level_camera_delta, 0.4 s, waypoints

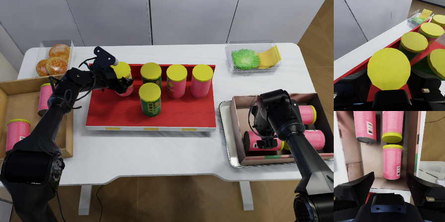R 298 732 329, 20 97 11, 3 10 -99, 82. L -153 698 519, 46 66 59, 78 2 -62, 68. Camera 846, 0 88 48, 100 0 0

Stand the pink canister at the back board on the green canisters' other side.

R501544501491500500506 L514516508498499498495
